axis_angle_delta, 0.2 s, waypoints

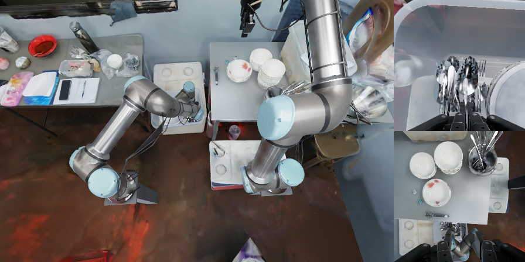R 550 -222 467, -1 0 -100, -100 -1 1, 40. L 615 23 -307, 0 0 -100, -12 99 0, 5. Camera -142 7 1076, 38 -1 -92, -6 -100 -1

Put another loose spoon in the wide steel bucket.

right position: 0.0 0.0 0.0; rotation: -0.05 -0.33 0.94 0.1; gripper: 4.0
left position: 0.0 0.1 4.8; gripper: 0.0
